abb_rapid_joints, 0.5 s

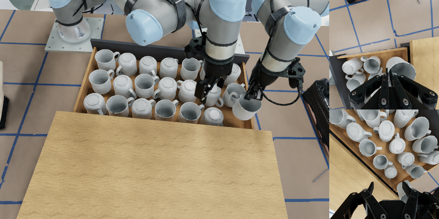R joints 130 -59 69 -111 -90 176, 495 212 226, 12 12 -99, -69 73 0, 87. L joints -76 -88 -115 -67 90 -63, 470 359 184, 0 0 -100, 98 -22 0, 6. Camera 878 14 795, -49 7 -87, 2 100 7
T_ROB_R: MoveAbsJ [129.9,-58.8,69.2,-111.1,-89.8,176.1], vmax, fine, tool0;
T_ROB_R: g_MoveTo 87.3;
T_ROB_L: MoveAbsJ [-75.7,-88.2,-114.7,-66.6,89.5,-63.3], vmax, fine, tool0;
T_ROB_L: g_MoveTo 6.4;

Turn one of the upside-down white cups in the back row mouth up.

T_ROB_R: MoveAbsJ [129.1,-59.8,78.2,-125.8,-85.3,168.6], vmax, fine, tool0;
T_ROB_R: g_MoveTo 87.6;
T_ROB_L: MoveAbsJ [-75.1,-89.1,-119.9,-58.5,88.5,-62.9], vmax, fine, tool0;
T_ROB_L: g_MoveTo 0.1;
